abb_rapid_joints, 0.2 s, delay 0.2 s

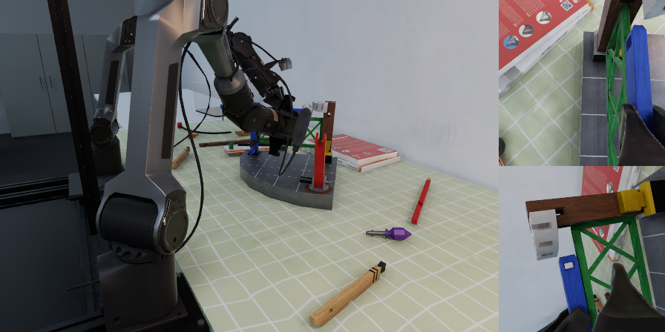R joints 41 107 -57 32 -31 69, 427 -4 135, 85 39 -35, -34 -9 -93, 31. L joints -17 107 -90 -25 44 38, 456 95 169, 46 -44 -77, -68 -73 1, 10. Camera -46 -676 337, 42 84 -34, 89 -45 0
T_ROB_R: MoveAbsJ [41.2,106.5,-56.7,32.2,-31.3,68.5], vmax, fine, tool0;
T_ROB_R: g_MoveTo 30.6;
T_ROB_L: MoveAbsJ [-17.0,107.3,-89.8,-25.2,43.8,37.6], vmax, fine, tool0;
T_ROB_L: g_MoveTo 9.8;

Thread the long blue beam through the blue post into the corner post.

T_ROB_R: g_MoveTo 30.2;
T_ROB_L: MoveAbsJ [-18.0,110.1,-94.1,-24.1,44.2,35.6], vmax, fine, tool0;
T_ROB_L: g_MoveTo 0.0;
